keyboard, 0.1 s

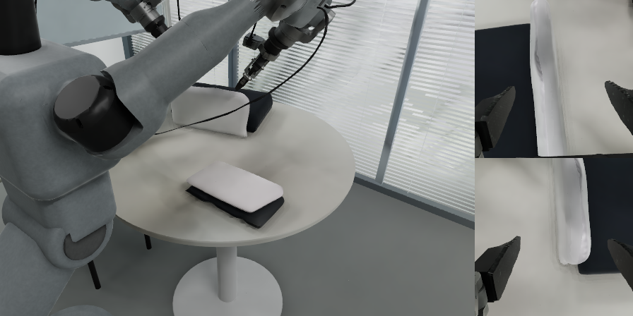R 16 434 1070, -53 80 29, 40 -7 92, 80. L -141 433 1134, 57 81 -16, -37 8 -93, 80. Camera 635, 0 55 84, 100 0 0

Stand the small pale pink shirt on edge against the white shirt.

R> d1 f1 s6 L> d2 f1 s6
